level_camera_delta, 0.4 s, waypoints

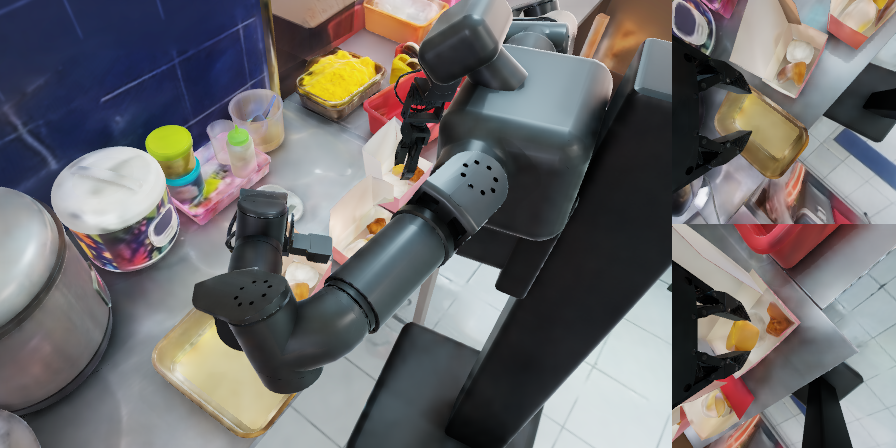R 191 1054 1047, -19 96 -18, 21 -14 -97, 53. L -167 925 544, -18 98 -7, 1 -7 -100, 67. Camera 1132, 0 78 63, 100 0 0

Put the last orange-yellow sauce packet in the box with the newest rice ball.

R500507500500500500497 L500500500500500500501
